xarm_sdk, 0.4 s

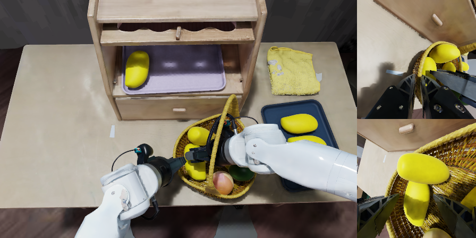R 386 -71 67, 19 53 -83, 25 -84 -48, 75. L 359 -1 78, 45 -42 -79, 24 -80 56, 11. Camera 149 1 870, 41 -1 -91, -1 -100 1
right.set_servo_cartesian([386.3, -71.0, 67.0, -149.8, -17.1, 7.1])
right.set_gripper_position(778)
left.set_servo_cartesian([359.4, -1.1, 78.2, 144.9, -15.0, 27.1])
left.set_gripper_position(110)

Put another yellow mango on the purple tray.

right.set_servo_cartesian([386.3, -58.6, 44.6, -149.7, -16.7, 7.4])
right.set_gripper_position(448)
left.set_servo_cartesian([359.4, -1.1, 78.3, 144.9, -15.0, 27.2])
left.set_gripper_position(0)
